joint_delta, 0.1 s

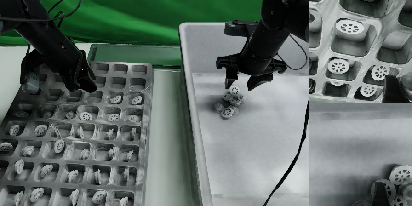R joints 16 130 -114 2 65 14, 496 -159 56, 19 8 -98, 2 -100 -8, 47. L joints -5 125 -103 -24 63 -99, 472 184 73, 14 -39 -91, 96 27 3, 25. Camera 29 33 509, 66 1 -75, 2 -100 1

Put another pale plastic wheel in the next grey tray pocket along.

R500498500490503506501 L501500501503502499478
